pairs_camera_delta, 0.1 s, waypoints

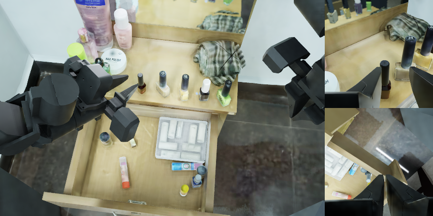R 219 11 565, -11 48 87, 53 77 -35, 2. L -68 -48 684, 68 -42 60, 68 66 -31, 25. Camera 684, 0 -43 -90

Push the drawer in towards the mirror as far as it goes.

R: position x=+0 y=+0 z=+0 rotation rx=+0.1 ry=-0.2 rz=+0.3 grip=+2 | L: position x=-5 y=+7 z=-12 rotation rx=-1.8 ry=-1.4 rz=+1.7
